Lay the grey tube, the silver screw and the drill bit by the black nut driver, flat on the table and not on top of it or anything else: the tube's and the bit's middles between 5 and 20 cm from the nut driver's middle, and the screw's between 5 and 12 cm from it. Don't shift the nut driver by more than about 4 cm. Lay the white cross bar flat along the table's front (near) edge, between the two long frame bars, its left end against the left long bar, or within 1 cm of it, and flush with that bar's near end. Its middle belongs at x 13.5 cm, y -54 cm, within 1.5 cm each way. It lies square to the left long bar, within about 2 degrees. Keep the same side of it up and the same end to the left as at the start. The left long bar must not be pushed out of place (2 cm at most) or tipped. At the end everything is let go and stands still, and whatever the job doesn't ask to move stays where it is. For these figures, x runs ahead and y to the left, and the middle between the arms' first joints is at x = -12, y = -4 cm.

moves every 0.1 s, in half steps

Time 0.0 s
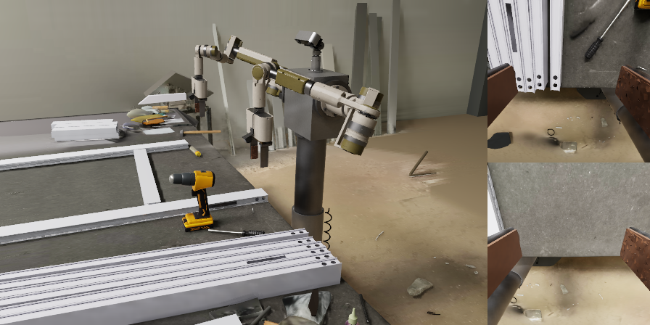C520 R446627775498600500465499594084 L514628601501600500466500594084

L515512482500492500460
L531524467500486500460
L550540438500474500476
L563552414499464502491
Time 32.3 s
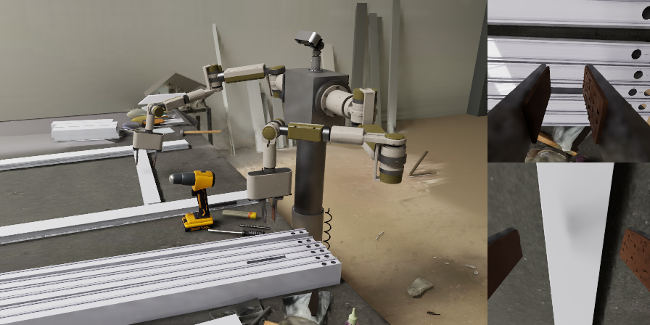C520 R370700784482598495594518528083 L522671575501600500596499529026

R493570495
R497560497
R499542496
R504524499497498497500
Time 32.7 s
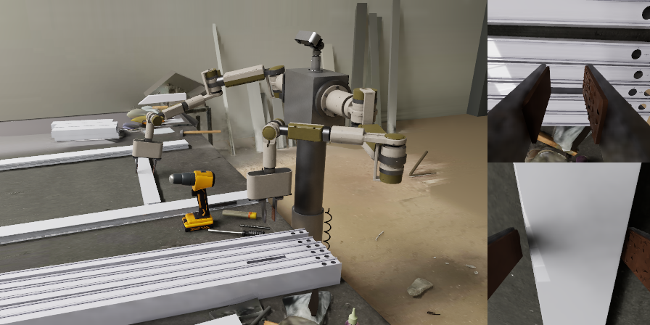C520 R369710783483598494594518529083 L522671575501600500596499529026

R512516502495498496500
R528508510486498491500
R544504514480494484500
R550500520477494481500
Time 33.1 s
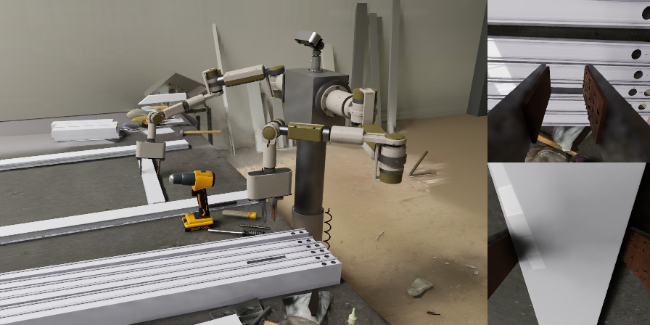C520 R376712784492598483594513531083 L522671575501600500596499529026

R554500520475494480500
R554500522473496480500
R556500522473496480500
R552500521475498480500
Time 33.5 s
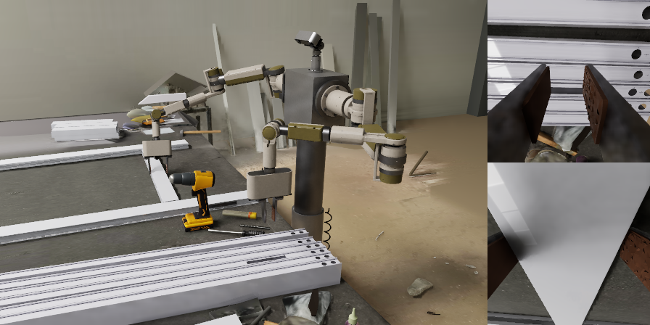C520 R388711787508593464594505533084 L522671575501600500596499529026

R549500518477498481500
R534502512483498488500
R520502509490500492500
R509500505
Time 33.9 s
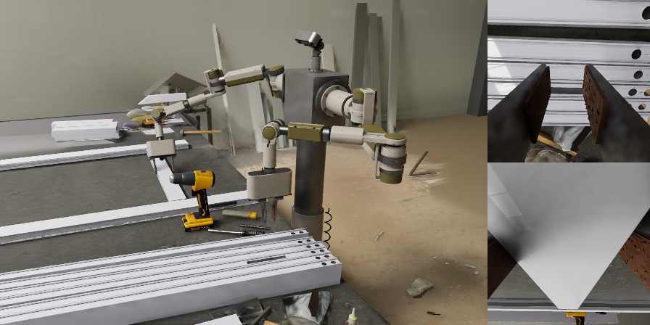C520 R394712789516587454594501534084 L522671575501600500596499529026

hold
hold
hold
hold
R500500500500500500460
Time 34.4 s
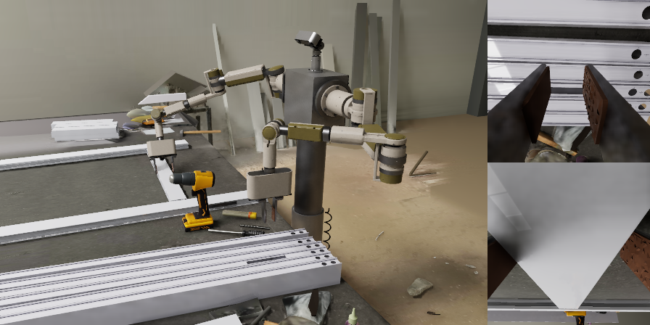C520 R394712790516587454594501534078 L522671575501600500596499529026

R502500501500500500460
R502500501500500500460
R500500500500500500460
R500500500500500500460
